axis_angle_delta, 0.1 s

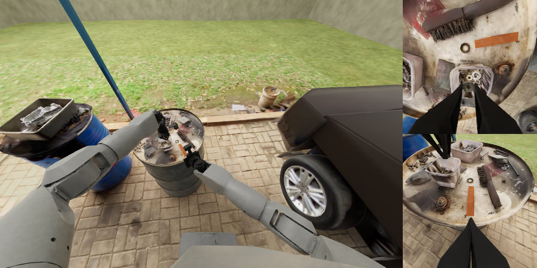R 584 155 56, 69 45 -57, 55 -84 1, 0. L 697 312 96, 3 -6 -100, -94 -35 -1, 23. Base. Head 0 51. Camera 159 60 815, 62 1 -78, 1 -100 0

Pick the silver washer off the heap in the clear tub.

right position: 0.0 0.0 0.0
left position: -0.3 -1.6 0.5; rotation: -0.43 -0.29 0.86 2.2; gripper: 0.0
base: 0.0 0.0 0.0
